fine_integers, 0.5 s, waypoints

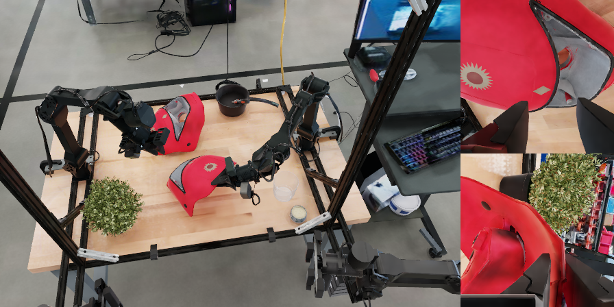R -254 -45 210, -1 96 -29, -8 29 95, 6. L -159 119 290, -9 -47 -88, 41 79 -46, 26. Camera -888 5 1172, 61 -10 -79, -16 -99 0
-25367,-4481,21038,-1093,24957,18460,572,-15904,11932,28972,6717,29518,-7658,2560

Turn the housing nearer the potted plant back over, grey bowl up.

-27243,-6759,16165,-5076,21988,20023,0,-15924,11930,28965,6719,29518,-7662,2632
